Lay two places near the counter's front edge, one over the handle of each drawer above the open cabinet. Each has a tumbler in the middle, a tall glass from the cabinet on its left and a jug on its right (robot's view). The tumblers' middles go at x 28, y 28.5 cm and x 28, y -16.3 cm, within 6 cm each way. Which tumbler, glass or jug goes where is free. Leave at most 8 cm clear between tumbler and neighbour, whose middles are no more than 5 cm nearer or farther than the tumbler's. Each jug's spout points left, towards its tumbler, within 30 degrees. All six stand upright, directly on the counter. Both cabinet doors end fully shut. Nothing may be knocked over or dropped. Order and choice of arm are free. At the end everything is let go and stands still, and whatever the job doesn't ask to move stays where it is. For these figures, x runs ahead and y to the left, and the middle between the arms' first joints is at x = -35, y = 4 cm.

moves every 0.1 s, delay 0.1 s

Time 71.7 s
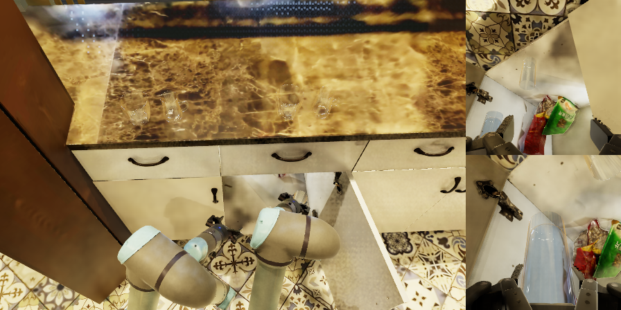C558 R570863412543570557421500561059 L496851381540570559417500556087

R497486494
R497486495
R498486495500499500490
R497485494
R497486494500498500490
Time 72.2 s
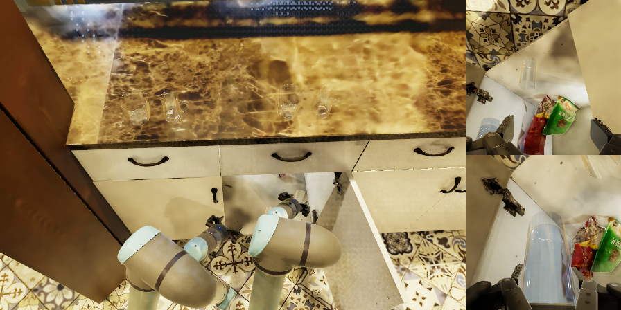C558 R569856410543570558420500560059 L496851381540570559417500556087

R498486494
R497486495
R498485494499499500490
R498486495
R497486494
